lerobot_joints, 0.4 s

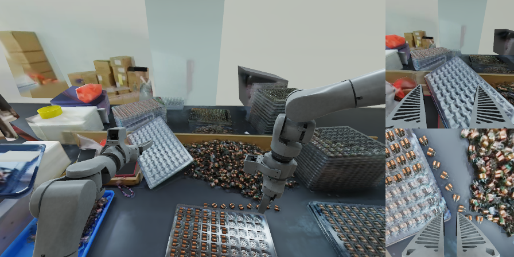R joints 49 -54 -137 -122 96 -62 -2, 238 -237 62, 0 0 -100, 86 -51 0, 29. L joints 83 2 -7 -146 -3 63 -5, 447 268 203, 94 0 -34, 0 -100 0, 119. Base. Camera -119 25 600, 87 0 -50, 0 -100 1
{"right_j1.pos": 49.3, "right_j2.pos": -53.7, "right_j3.pos": -136.7, "right_j4.pos": -122.2, "right_j5.pos": 95.7, "right_j6.pos": -62.5, "right_j7.pos": -2.4, "right_grip.pos": 24, "left_j1.pos": 82.7, "left_j2.pos": 1.9, "left_j3.pos": -7.0, "left_j4.pos": -146.1, "left_j5.pos": -2.5, "left_j6.pos": 63.4, "left_j7.pos": -5.0, "left_grip.pos": 99, "forward.pos": 0.0, "left.pos": 0.0, "turn_left.pos": 0.0}

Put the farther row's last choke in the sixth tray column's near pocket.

{"right_j1.pos": 50.9, "right_j2.pos": -52.8, "right_j3.pos": -140.2, "right_j4.pos": -114.4, "right_j5.pos": 90.5, "right_j6.pos": -60.7, "right_j7.pos": 6.2, "right_grip.pos": 25, "left_j1.pos": 82.7, "left_j2.pos": 1.9, "left_j3.pos": -7.0, "left_j4.pos": -146.1, "left_j5.pos": -2.5, "left_j6.pos": 63.4, "left_j7.pos": -5.0, "left_grip.pos": 99, "forward.pos": -0.2, "left.pos": 0.0, "turn_left.pos": 0.0}
